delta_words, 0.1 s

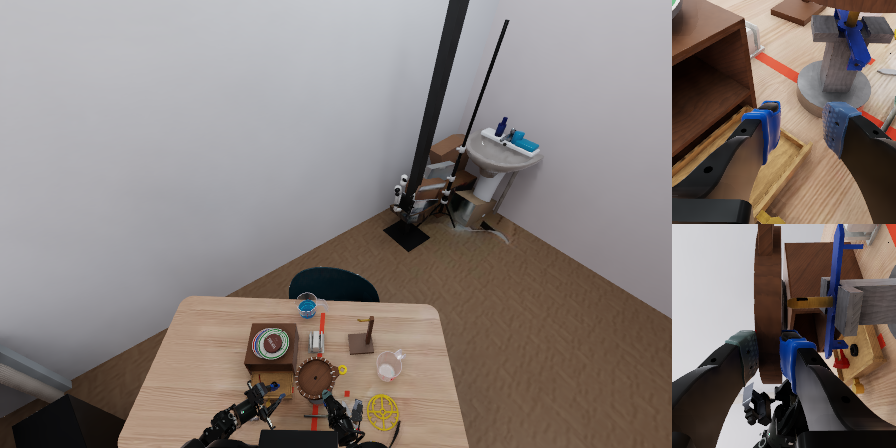R -26 1046 274, -50 8 86, 4 100 -7, 16. L -185 1100 299, 75 30 59, 62 -1 -79, 29. Camera 1204, 0 71 71, 100 -1 0

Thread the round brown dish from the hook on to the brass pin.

R right 4 down 3 away 3 cw 1 close 16 L right 0 tipaway 0 open 1
